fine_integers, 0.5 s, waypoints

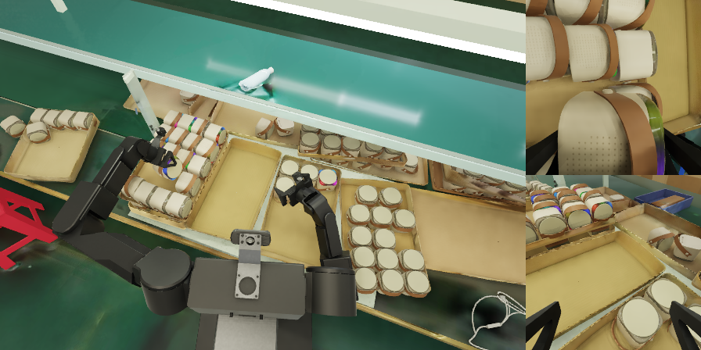R 438 -99 255, 70 62 -37, 66 -75 1, 99. L 491 375 279, 22 -37 -90, -38 -89 27, 72. Camera -130 -40 1279, 50 3 -86, 6 -100 0
43800,-9940,25538,-21622,-8306,-14758,9901,49123,37454,27860,27361,-4890,4136,7195

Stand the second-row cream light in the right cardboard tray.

44078,476,28761,-17459,-13785,-10999,9901,45620,23303,28990,23105,628,4118,3136
